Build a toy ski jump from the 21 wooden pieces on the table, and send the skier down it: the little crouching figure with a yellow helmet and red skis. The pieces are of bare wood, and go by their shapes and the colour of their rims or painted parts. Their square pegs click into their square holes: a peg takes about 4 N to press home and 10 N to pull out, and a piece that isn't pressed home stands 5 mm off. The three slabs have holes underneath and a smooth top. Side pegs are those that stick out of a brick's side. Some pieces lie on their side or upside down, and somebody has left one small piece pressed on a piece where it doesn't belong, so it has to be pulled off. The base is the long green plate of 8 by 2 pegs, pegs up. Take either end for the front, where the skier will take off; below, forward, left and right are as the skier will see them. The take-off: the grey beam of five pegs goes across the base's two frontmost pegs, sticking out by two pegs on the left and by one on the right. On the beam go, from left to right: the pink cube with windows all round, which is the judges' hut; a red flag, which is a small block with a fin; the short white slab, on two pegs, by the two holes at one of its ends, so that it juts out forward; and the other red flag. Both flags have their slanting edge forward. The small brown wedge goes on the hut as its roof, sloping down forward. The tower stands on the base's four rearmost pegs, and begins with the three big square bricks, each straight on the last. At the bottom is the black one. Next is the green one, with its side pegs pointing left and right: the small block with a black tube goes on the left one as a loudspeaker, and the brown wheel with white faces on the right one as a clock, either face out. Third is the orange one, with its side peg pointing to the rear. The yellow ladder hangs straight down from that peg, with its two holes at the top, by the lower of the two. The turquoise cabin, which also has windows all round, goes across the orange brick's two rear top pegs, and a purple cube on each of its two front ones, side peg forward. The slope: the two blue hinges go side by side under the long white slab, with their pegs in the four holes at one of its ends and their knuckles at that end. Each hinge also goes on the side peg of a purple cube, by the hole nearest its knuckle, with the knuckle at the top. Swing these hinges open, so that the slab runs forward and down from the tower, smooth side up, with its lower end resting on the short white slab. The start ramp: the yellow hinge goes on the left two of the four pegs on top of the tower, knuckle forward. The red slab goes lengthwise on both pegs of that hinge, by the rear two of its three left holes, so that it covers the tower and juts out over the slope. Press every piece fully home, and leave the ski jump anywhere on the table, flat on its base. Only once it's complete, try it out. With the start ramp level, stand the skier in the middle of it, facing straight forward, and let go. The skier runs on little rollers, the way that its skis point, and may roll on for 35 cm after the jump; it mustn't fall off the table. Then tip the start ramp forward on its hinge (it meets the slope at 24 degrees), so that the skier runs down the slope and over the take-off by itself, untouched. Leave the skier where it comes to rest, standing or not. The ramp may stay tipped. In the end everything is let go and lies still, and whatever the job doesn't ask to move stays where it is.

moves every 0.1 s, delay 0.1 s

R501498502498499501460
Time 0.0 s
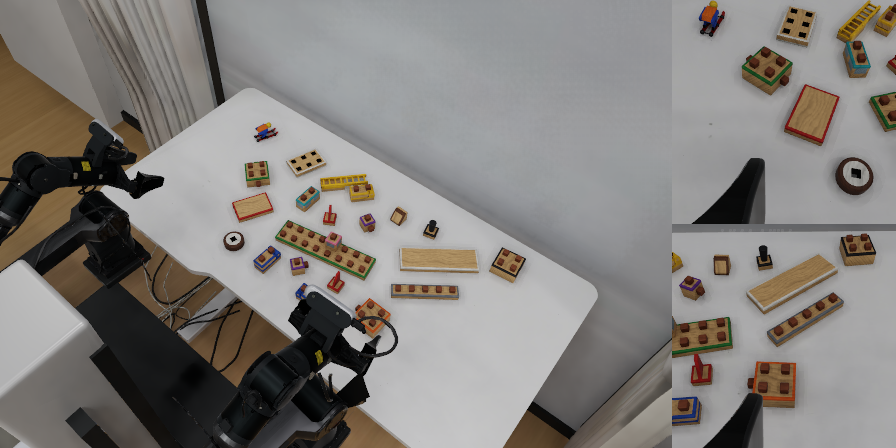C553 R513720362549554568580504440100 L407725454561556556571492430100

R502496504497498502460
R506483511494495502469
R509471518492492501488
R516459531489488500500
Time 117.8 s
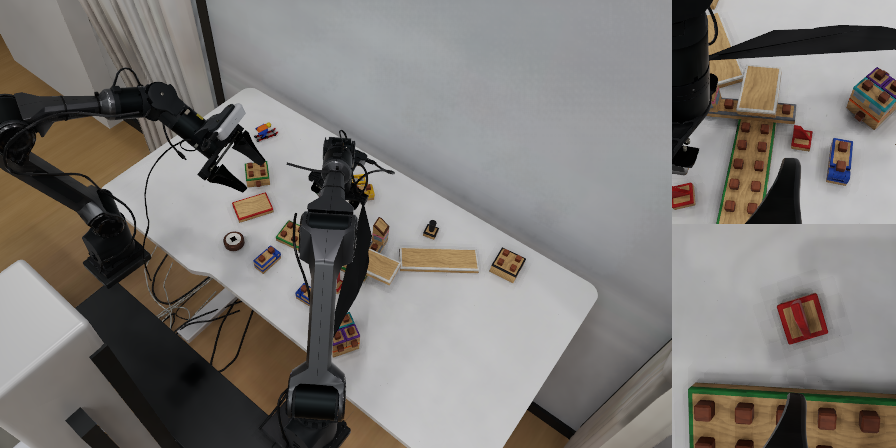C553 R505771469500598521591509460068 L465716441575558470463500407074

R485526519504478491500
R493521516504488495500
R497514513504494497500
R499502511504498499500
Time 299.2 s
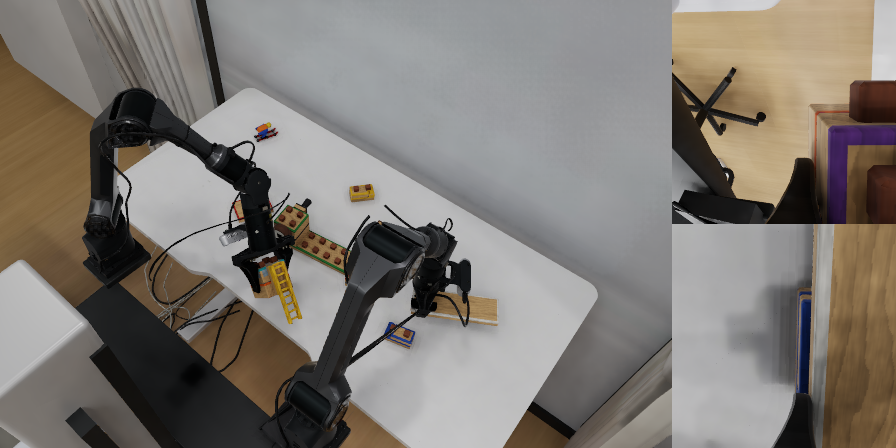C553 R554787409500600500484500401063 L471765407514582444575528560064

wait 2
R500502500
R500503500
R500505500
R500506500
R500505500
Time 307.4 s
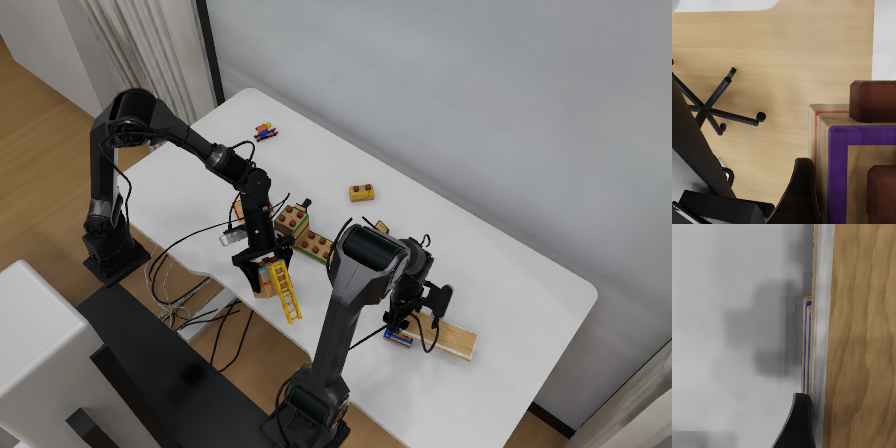C553 R541785398499600500458499409063 L471765407514582444575528560064

R500499502
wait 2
R502499501
R501499501
R501499501
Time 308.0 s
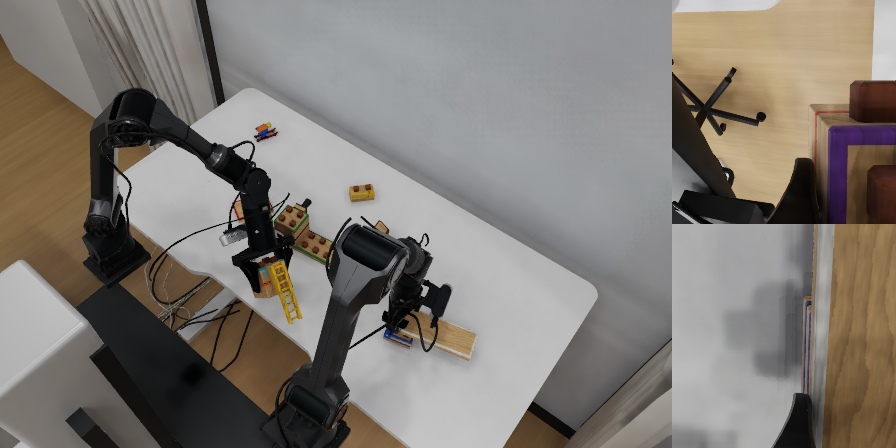C553 R541785398499600500459499409063 L471765407514582444575528560064

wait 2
R499502498
R498505495
R498506495
R498506495
R498505496
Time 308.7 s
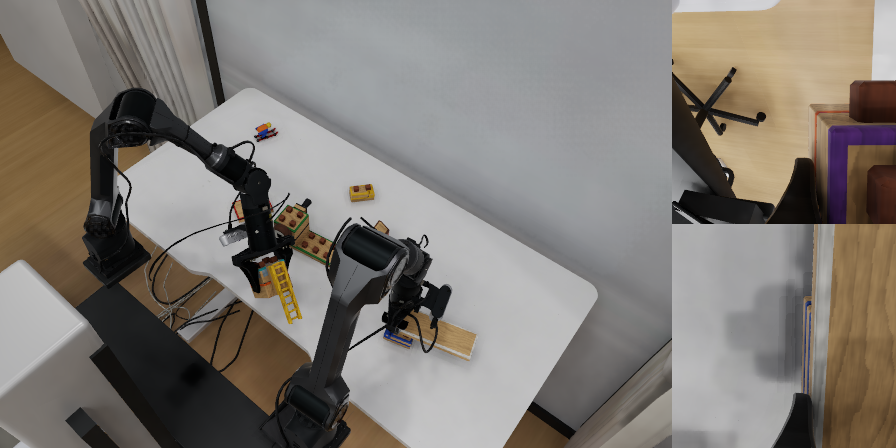C553 R541786398499600500459500409063 L471765407514582444575528560064

R497504496
R497503495
R497503495
R498503496
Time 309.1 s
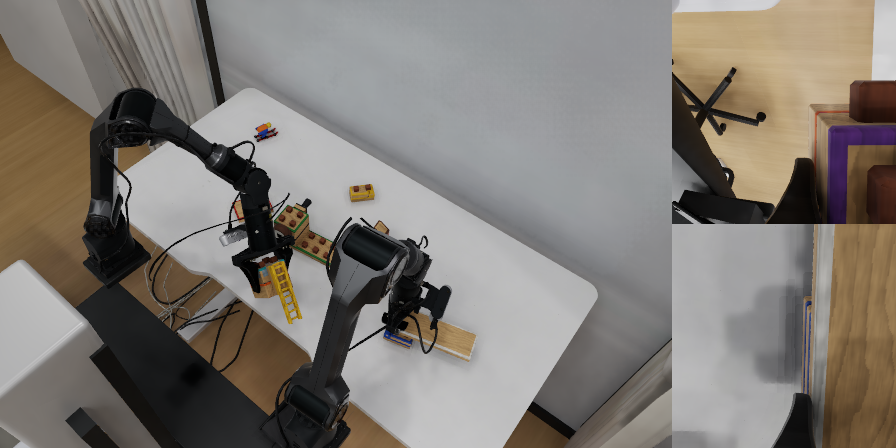C553 R541786398499600500459500409063 L471765407514582444575528560064

R498502497
R499501499
hold
hold
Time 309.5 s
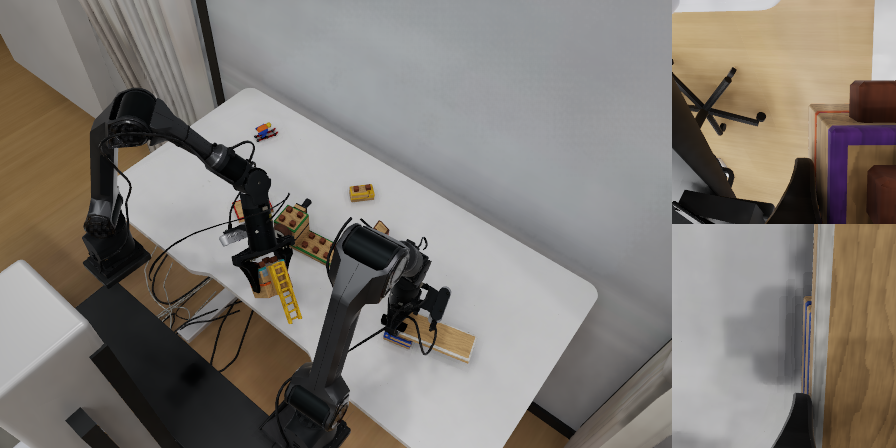C553 R540787397499600500459499409063 L471765407514582444575528560064

hold
R499502499
R499504499
R499505500
R500506501
R500504501
hold
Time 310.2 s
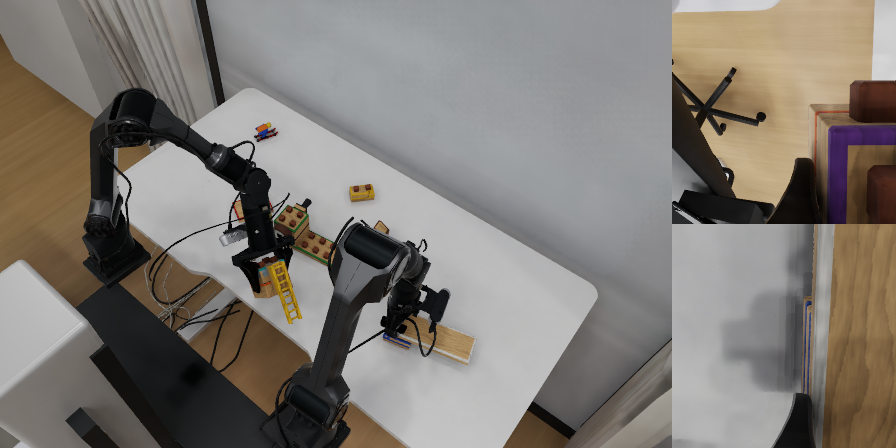C553 R540789397499600499459499409063 L471765407514582444575528560064

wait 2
R499505498499500501490
R497511496
R496513494498500502490
R494514492497500502490
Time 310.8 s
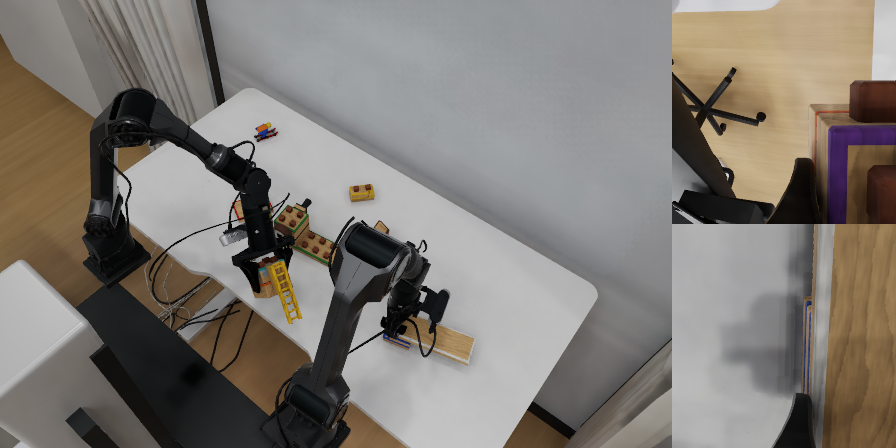C553 R540789397499600499460499409063 L471765407514582444575528560064

R493514491496501503490
R493514490496501503490
R492513490496501503490
R492514489496501503490
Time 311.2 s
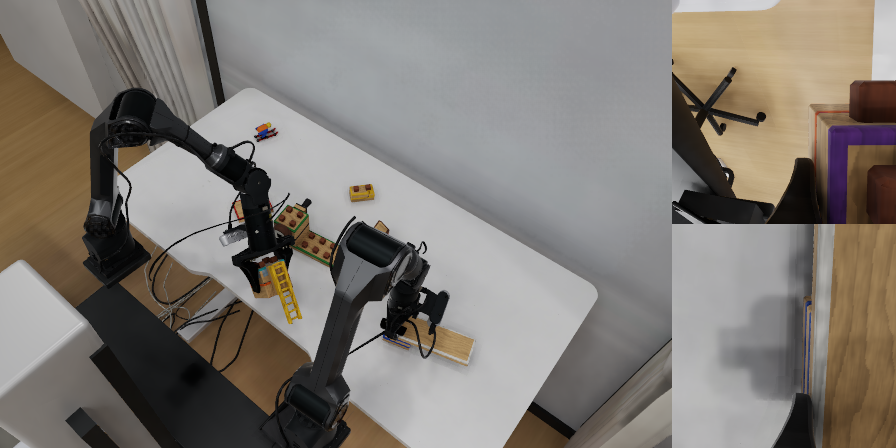C553 R540790397499600499460499409063 L471765407514582444575528560064

R492514489496501503490
R493514489496501503490
R496509494497501502490
R498504498499501501490
R499502499500500500490
R501500501
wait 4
L500494502501501499490
L500488504502502499490
L499484516509505495490
L499483528515508492490
L501487545524512487490
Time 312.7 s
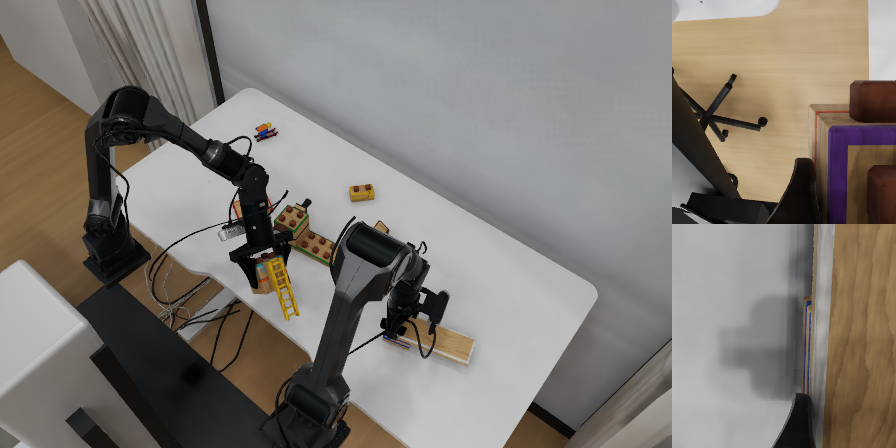C553 R540790397499600499460499409063 L470762409514584448579522558064

L503491557530515484490
L507493566535518481490
L510493569537520479490
L511490568538522479490
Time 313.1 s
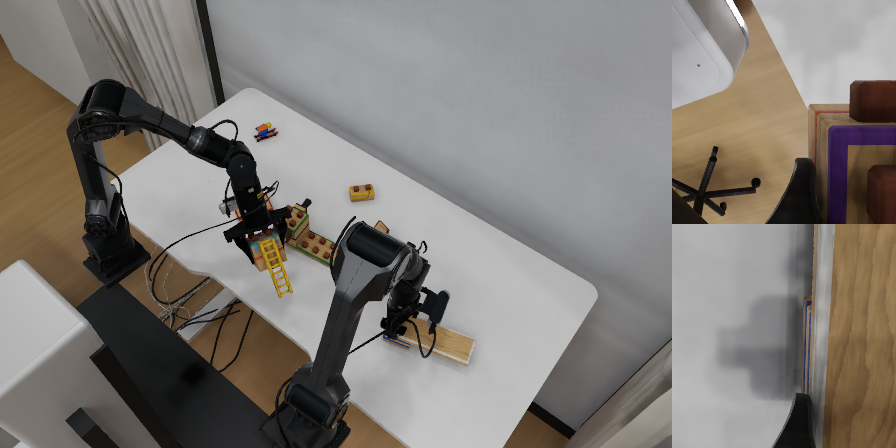C553 R540790397499600499459498409063 L469758425520594472590494543064

L513486565538524480490
L515481560537526480490
L517476555537528481490
R500494500 L518471548537530481490
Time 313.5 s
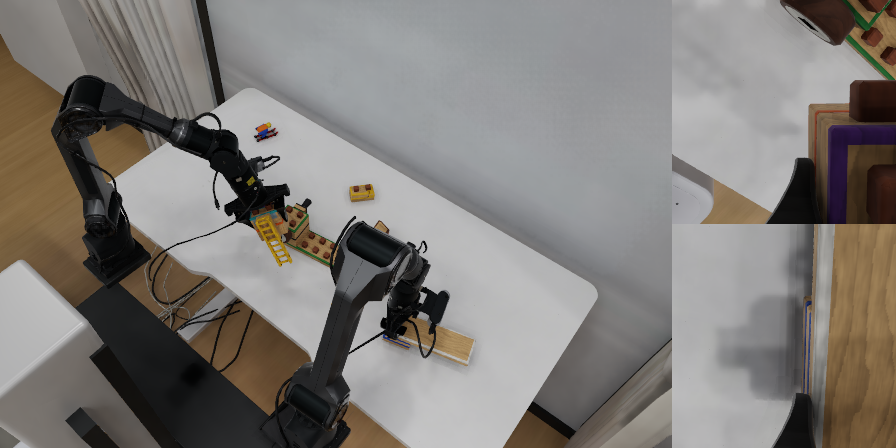C553 R540790397499600499459498409063 L471755445535594502593465509064

R500488500 L519468542538532482490
R493474503502501502490 L519465533537534483490
R487460507504501504490 L519463526537535484490
R470451515509500509490 L517462516537536486490
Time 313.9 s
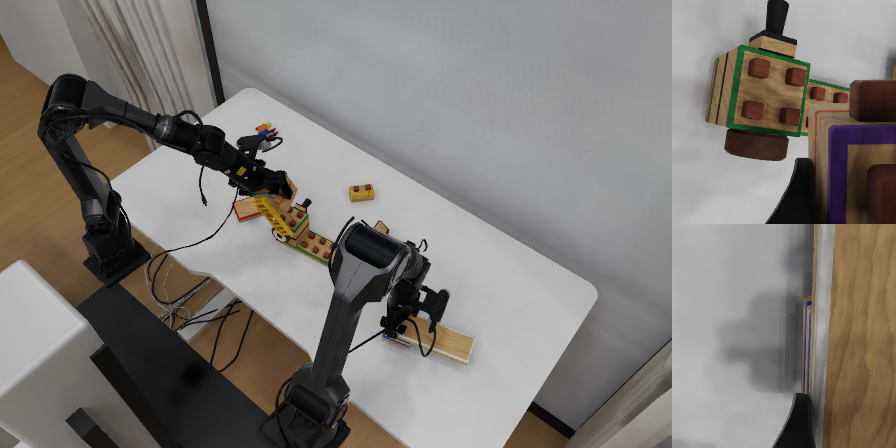C553 R539787397498600499459498409063 L474746457554582520581456462064

R456448521512499514490 L516462508537537487490
R444448527516498519490 L512465499536538489490
R438448529518497521490 L510468491535540491490
R438447530521495521490 L506475483535541493490
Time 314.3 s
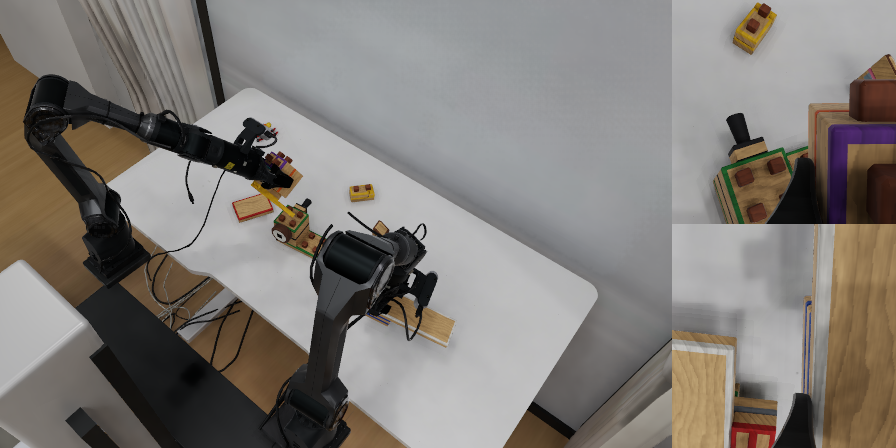C553 R527772405483598513459505409063 L477737460571566524553473420064

R438445529522494521490 L502480478535541495490
R440442527524494520490 L497489473534542497490
R441439526525494520490 L494496470533542498490
R443436525526493519490 L490505468531541499490
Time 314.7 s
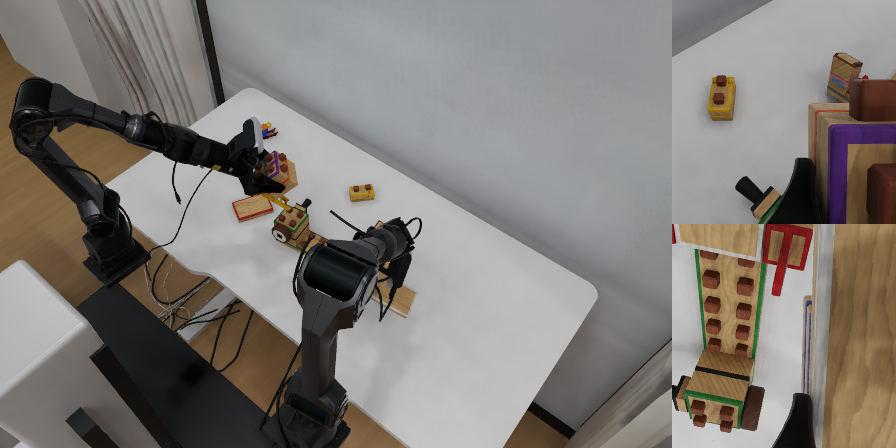C553 R508756415461586534461518410063 L476733455581557513512506401064

R445434523527493518490 L488512467530540500490
R448436521527493516490 L489516472525533499490
R452439519526494515490 L491517478521527498490
R457453518521495512490 L495514487515518498490
